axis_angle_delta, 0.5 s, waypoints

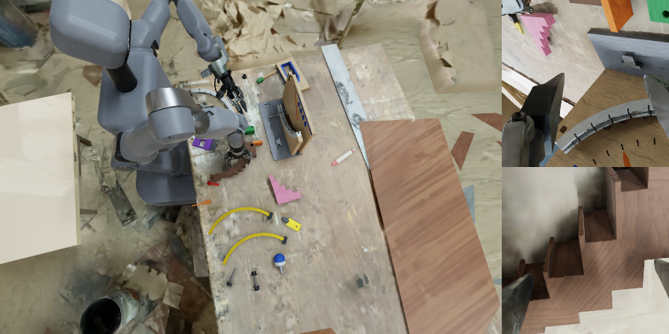R 353 -207 34, 1 -26 -97, 100 6 -1, 83. L 396 8 164, 41 -68 -60, 32 73 -61, 54. Camera 379 -507 1088, 3 26 -96, 100 -8 1

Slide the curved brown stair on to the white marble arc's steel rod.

right position: -0.1 -0.2 -0.7; rotation: 0.56 -0.38 -0.73 0.8; gripper: 8.3
left position: 0.0 0.0 0.0; gripper: 5.4
